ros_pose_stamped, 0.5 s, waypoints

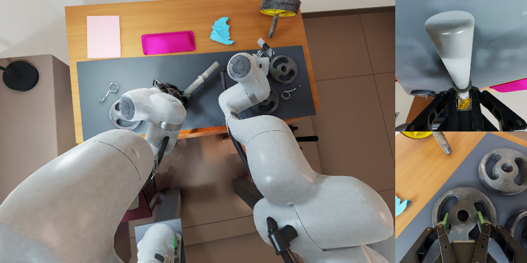R 726 -217 12, 35 -48 -81, -80 -60 1, 68. L 623 112 35, 31 -49 -82, 83 56 -2, 28. Camera 396 136 737, 7 -8 -99, -14 -99 7
right_pose: {position: {x: 0.7257, y: -0.2172, z: 0.0121}, orientation: {x: 0.851, y: -0.423, z: 0.276, w: 0.144}}
right_gripper: {position: 0.0681}
left_pose: {position: {x: 0.6227, y: 0.1118, z: 0.0350}, orientation: {x: 0.444, y: 0.843, z: -0.152, w: 0.262}}
left_gripper: {position: 0.0282}

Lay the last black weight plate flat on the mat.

right_pose: {position: {x: 0.7260, y: -0.2174, z: 0.0176}, orientation: {x: 0.851, y: -0.423, z: 0.276, w: 0.144}}
right_gripper: {position: 0.0283}
left_pose: {position: {x: 0.6230, y: 0.1119, z: 0.0347}, orientation: {x: 0.444, y: 0.843, z: -0.152, w: 0.262}}
left_gripper: {position: 0.0005}
